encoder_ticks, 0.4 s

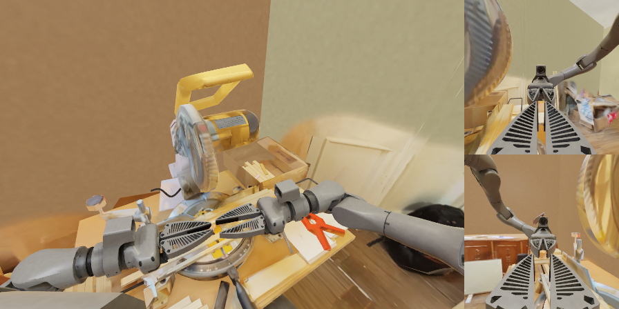R joints -37 -49 -65 -88 55 21 74, 174 65 217, -35 94 0, 94 35 0, 30. L joints 117 47 -13 -114 -44 -21 -61, 162 106 222, 34 -94 -1, -94 -34 0, 12. Base. Camera -123 32 636, 83 3 -55, 3 -100 0
1628,1485,1313,1052,2677,2289,2890,30,3376,2585,1897,755,1542,1813,1357,12,0,0,2048

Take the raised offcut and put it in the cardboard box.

1641,1481,1300,1051,2682,2296,2885,29,3379,2597,1899,755,1537,1809,1364,6,0,0,2048
